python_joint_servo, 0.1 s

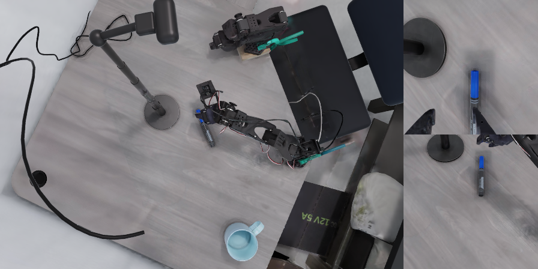R joints 44 40 -57 81 48, 239 -221 103, 32 -31 -90, -95 -8 -31, 28. Camera 286 -101 1051, -3 -6 -100, -94 34 0
arm.servo_j([0.764, 0.703, -1.002, 1.414, 0.832])
arm.gripper.move(0.028)

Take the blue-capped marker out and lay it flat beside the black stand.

arm.servo_j([0.775, 0.711, -1.029, 1.434, 0.827])
